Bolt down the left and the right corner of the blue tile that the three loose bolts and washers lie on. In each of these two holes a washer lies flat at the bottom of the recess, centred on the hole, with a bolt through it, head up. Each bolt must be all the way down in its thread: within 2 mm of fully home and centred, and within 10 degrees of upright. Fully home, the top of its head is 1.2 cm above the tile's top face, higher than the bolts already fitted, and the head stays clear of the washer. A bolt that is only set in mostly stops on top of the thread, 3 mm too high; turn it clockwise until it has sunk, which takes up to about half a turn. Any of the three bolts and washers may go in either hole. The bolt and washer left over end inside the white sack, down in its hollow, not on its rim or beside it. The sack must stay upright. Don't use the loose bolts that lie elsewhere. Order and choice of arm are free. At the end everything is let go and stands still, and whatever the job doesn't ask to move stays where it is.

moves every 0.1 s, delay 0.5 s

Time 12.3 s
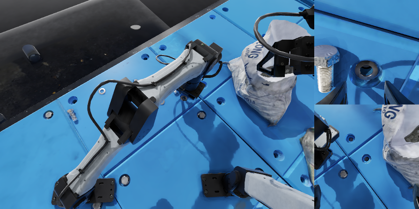C566 R570570305495589545600504503098 L529634323501600503582501443040

L423479506502485498500
L424484505501486499505
L424486505501487499505
L423487505501488499505
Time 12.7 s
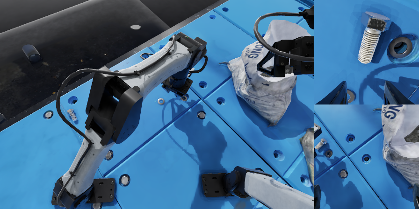C566 R570570305495589545600504503098 L509633325499600499589501454040

L424487505502488499500
L425487505502489499500
L425489504502489499500
L432496503502491499500
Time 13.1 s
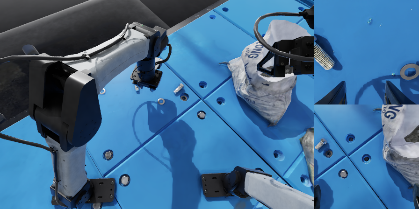C566 R570570305495589545600504503098 L482629327498600498596501473044

L439503501502493499500
L459505500502496499500
L474504499
L489501499
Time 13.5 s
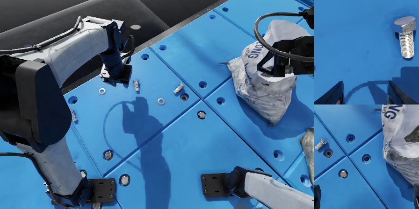C566 R570570305495589545600504503098 L456628330499600496600501492046

L497500498501503499500
hold
hold
hold
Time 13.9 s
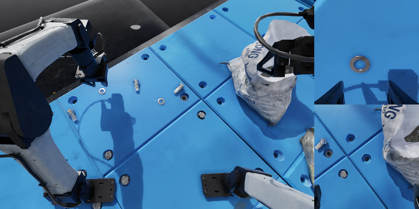C566 R570570305495589545600504503098 L438630331499600496600501504046

hold
hold
L501497499
L500496500
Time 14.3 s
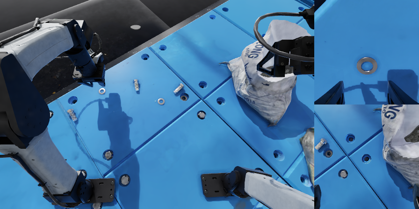C566 R570570305495589545600504503098 L437630331499600496600501502046

L500495501
L500496501
L500497501
hold
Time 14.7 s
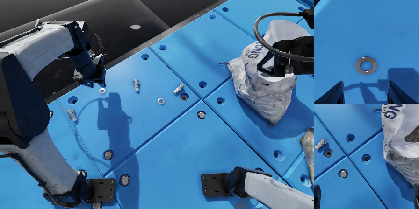C566 R570570305495589545600504503098 L438631330500600495600500501046

hold
hold
L500509500
L500516499
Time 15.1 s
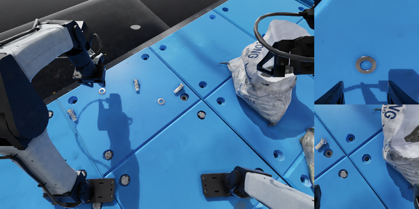C566 R570570305495589545600504503098 L438630330500600496600500500046

L500517498
L500516497
L500516498
L500518497
L500516497
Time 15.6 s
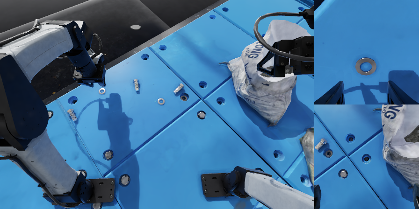C566 R570570305495589545600504503098 L438632331500600498600500500046

L500516497
L500517498
L500518497497499500500
L500519497497499500500
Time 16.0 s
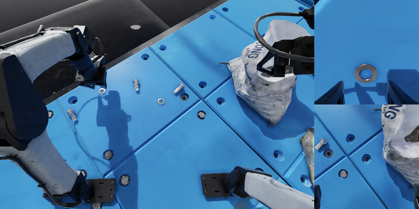C566 R570570305495589545600504503098 L438635331500600499600500500046

L500518496496499500500
L500516496496499500500
L500515496496499500500
L500515496495499500500
